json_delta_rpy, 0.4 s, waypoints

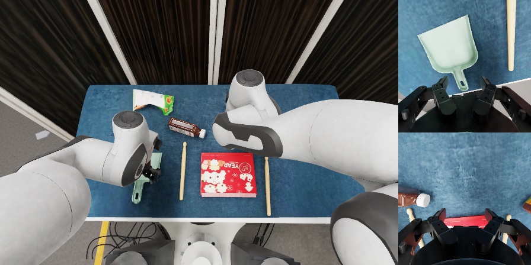R 502 -106 90, -5 1 -100, -8 -100 -1, 85. L 321 224 95, -22 12 -97, -33 -94 -4, 70. Camera 167 -2 874, 39 3 -92, 3 -100 -2

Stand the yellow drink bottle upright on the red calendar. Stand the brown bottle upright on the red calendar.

{"right": {"position": {"x": 24.7, "y": -139.2, "z": 20.0}, "rotation": {"roll": 0.4, "pitch": 11.2, "yaw": -15.8}}, "left": {"position": {"x": 103.3, "y": -96.6, "z": 10.0}, "rotation": {"roll": 0.5, "pitch": 6.6, "yaw": -44.5}}}
